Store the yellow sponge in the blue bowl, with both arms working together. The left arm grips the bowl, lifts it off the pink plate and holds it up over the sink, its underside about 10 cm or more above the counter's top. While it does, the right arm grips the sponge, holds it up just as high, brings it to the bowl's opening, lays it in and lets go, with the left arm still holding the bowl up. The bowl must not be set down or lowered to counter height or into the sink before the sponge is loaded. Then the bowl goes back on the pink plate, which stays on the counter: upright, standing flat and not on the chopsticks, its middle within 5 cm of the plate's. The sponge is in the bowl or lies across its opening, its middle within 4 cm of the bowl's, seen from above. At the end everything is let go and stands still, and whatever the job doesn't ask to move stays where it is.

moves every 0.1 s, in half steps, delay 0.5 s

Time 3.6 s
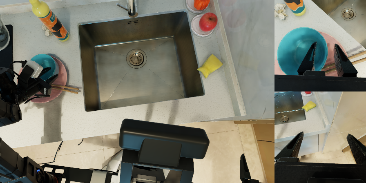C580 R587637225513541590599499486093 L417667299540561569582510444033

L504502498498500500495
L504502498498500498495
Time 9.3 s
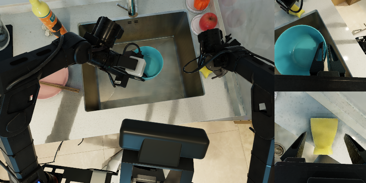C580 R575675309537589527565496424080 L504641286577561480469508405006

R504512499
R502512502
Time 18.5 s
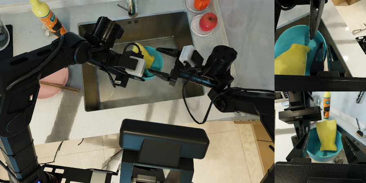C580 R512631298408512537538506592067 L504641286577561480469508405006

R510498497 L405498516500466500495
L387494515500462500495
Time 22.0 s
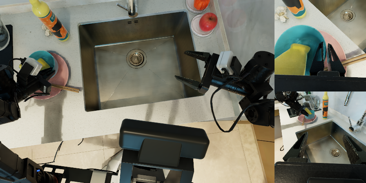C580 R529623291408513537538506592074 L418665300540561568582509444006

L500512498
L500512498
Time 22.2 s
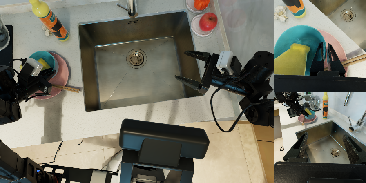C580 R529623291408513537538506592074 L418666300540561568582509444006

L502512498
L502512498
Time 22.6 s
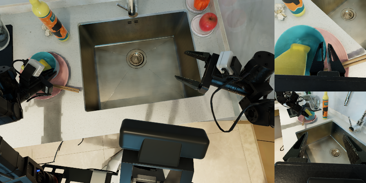C580 R529623291408513537538506592074 L418668300540561568582509444006

L500500500500500500495
hold
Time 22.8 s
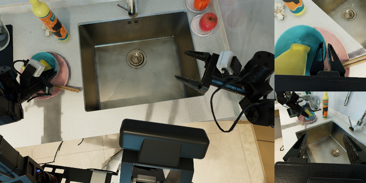C580 R529623291408513537538506592074 L418668300540561569582509444006

hold
hold
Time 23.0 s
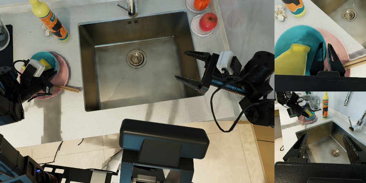C580 R529623291408513537538506592074 L418668301540560570582510444006

L502502498498500500515
L503502496500500500515
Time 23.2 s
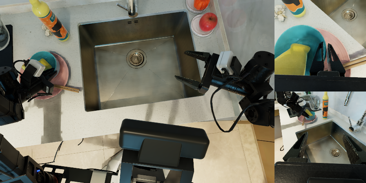C580 R529623291408513537538506592074 L418668301540560570582510444006

L504496499500500500511
L502492504
L501482504
L501470506
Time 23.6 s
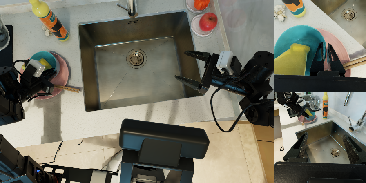C580 R529623291408513537538506592074 L418668301540560570582510444007

L496448497502500500508
L489428489504500501508
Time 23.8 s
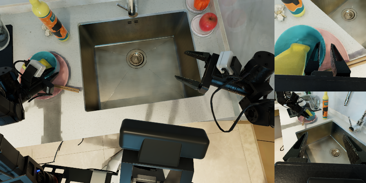C580 R529623291408513537538506592074 L418668300540560569582510444018

L474418471506500503520
L466418454506500503517
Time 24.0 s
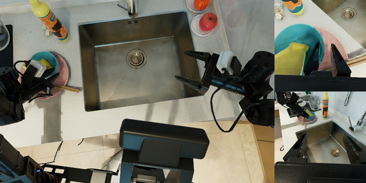C580 R529623291408513537538506592074 L419669300540561568582509444019

L467436460504498503515
L474452473504498503508
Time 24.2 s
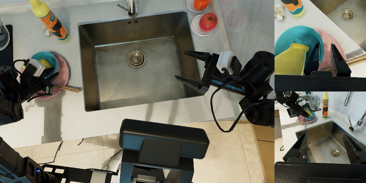C580 R529623291408513537538506592074 L419666300540561568582508444021

L487472490
L494488497
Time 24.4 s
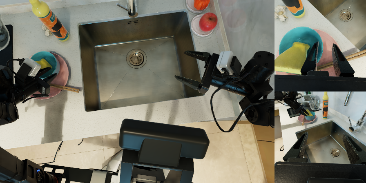C580 R529623291408513537538506592074 L418661297541562567582507443030

L498494502
L496496502
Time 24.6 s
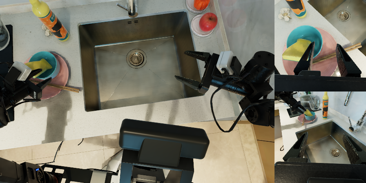C580 R529623291408513537538506592074 L415654292541561567582507443044

L496496501
L498496500
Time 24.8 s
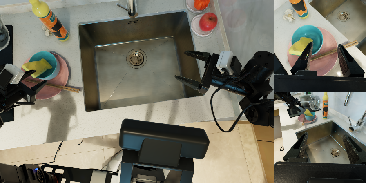C580 R529623291408513537538506592074 L413650290541561568582508443049

L498498502
hold
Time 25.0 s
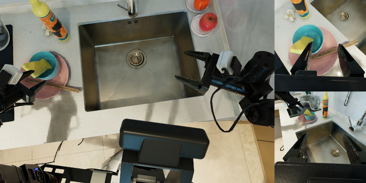C580 R529623291408513537538506592074 L413650290540561568582508444049

hold
hold
hold
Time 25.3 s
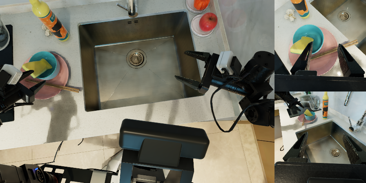C580 R529623291408513537538506592074 L413650290540561569582509444049

hold
hold
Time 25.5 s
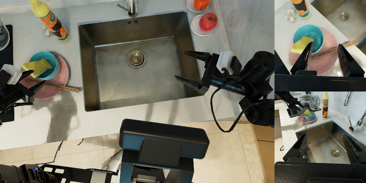C580 R529623291408513537538506592074 L413650290540560569582509444049

hold
hold
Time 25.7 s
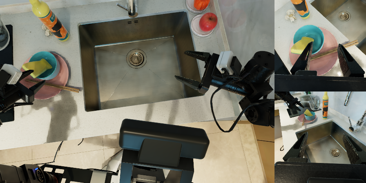C580 R529623291408513537538506592074 L413650290540560569582509444049

hold
hold
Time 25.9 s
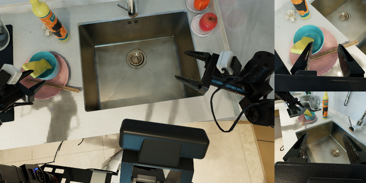C580 R529623291408513537538506592074 L413650290540560569582509444049

hold
hold
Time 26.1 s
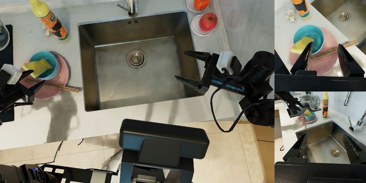C580 R529623291408513537538506592074 L413650290540560569582509444049

hold
hold
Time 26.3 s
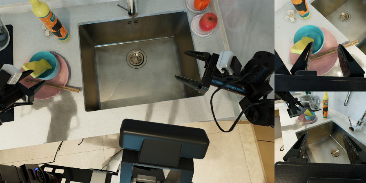C580 R529623291408513537538506592074 L413650290540560569582509444049

done
